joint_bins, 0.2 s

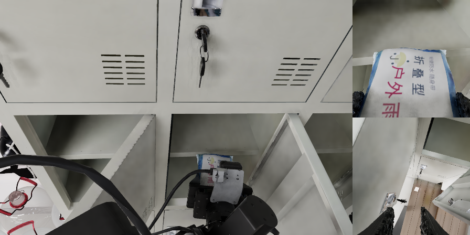R joints -22 49 51 -64 -19 -32, 207 -299 388, 53 15 -84, 26 -97 -1, 27. L joints -62 127 67 28 -48 -25, 355 -110 256, 92 -14 -36, -15 -99 1, 84. Camera 77 36 767, 68 -10 -73, -7 -100 7

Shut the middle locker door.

128 128 128 128 128 128 75 135 139 150 118 130 129 212
